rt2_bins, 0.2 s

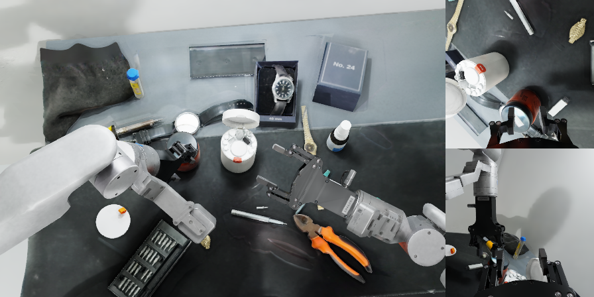R 359 -84 183, 50 85 15, 75 -52 41, 49. L 398 68 95, 19 -36 -91, -59 70 -40, 35. Camera 113 21 1066, 31 -3 -95, -10 -100 0

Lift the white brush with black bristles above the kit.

0 128 128 128 128 128 128 75 127 138 122 159 115 91 125
